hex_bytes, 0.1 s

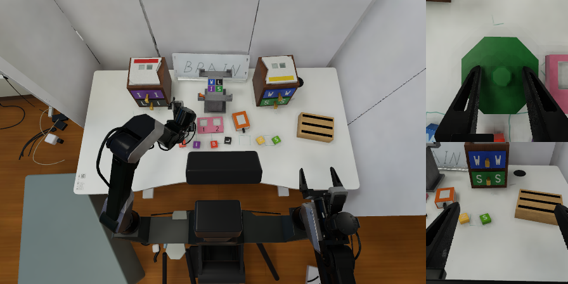R 335 746 145, -4 11 99, 100 2 4, 98. L -135 930 407, -2 76 64, 100 -1 4, 45. Camera 983, 0 95 32, 100 0 0

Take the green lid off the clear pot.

8008008008008008000007FE8067FF8008008008D3
